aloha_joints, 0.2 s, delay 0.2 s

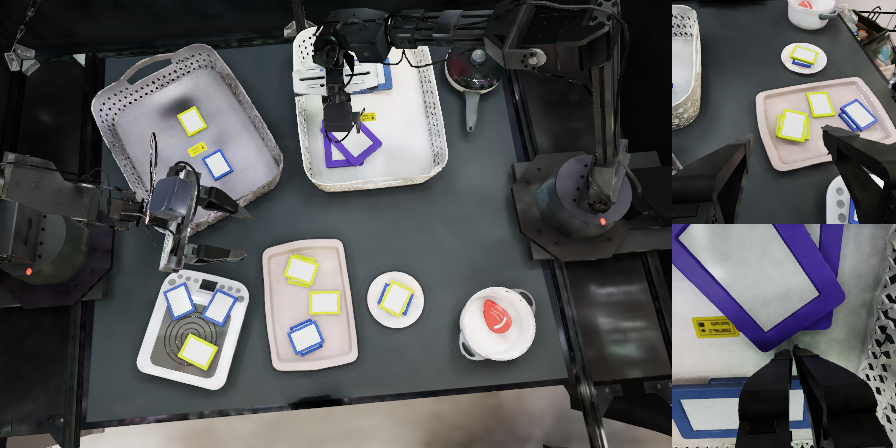R joints -30 30 -3 -2 63 -120, 244 -59 22, -1 -1 -100, -1 100 -1, 0. L joints -1 -19 66 23 -21 -20, -34 112 136, -16 -89 -42, -99 14 8, 54. Camera -232 -28 833, 28 -1 -96, -8 -100 -1
[-0.014, -0.336, 1.149, 0.395, -0.368, -0.348, 1.00, -0.529, 0.528, -0.055, -0.030, 1.098, -2.089, 0.00]

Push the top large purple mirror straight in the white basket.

[-0.014, -0.336, 1.149, 0.395, -0.368, -0.348, 1.00, -0.540, 0.461, 0.070, -0.029, 1.049, -2.093, 0.00]
